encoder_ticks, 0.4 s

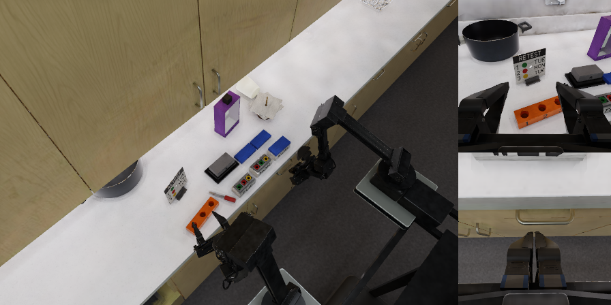R joints 20 62 45 14 -58 6, 322 -219 -70, 64 1 -76, 2 -100 1, 0. L joints 6 21 71 21 -83 1, 347 258 199, 95 -24 -21, -25 -97 1, 65. Camera 29 487 1264, 35 -37 -86, -71 -70 1
2278,2752,2563,2208,1392,2119,0,2120,2292,2856,2285,1108,2056,65

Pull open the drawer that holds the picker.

2264,2770,2523,2201,1405,2106,0,2120,2292,2856,2285,1108,2056,65
